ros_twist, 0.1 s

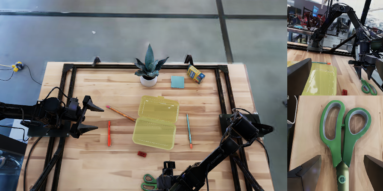R -284 -71 29, -2 49 -87, 100 3 0, 51. L -34 209 232, -17 -98 6, -96 17 20, 80. Camera -301 26 1046, 42 -1 -91, 0 -100 1

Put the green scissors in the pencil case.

right_twist: {linear: {x: 0.000, y: 0.000, z: -0.046}, angular: {x: 0.00, y: 0.00, z: 0.00}}
right_gripper: {position: 0.051}
left_twist: {linear: {x: 0.000, y: 0.000, z: 0.000}, angular: {x: 0.00, y: 0.00, z: 0.00}}
left_gripper: {position: 0.080}
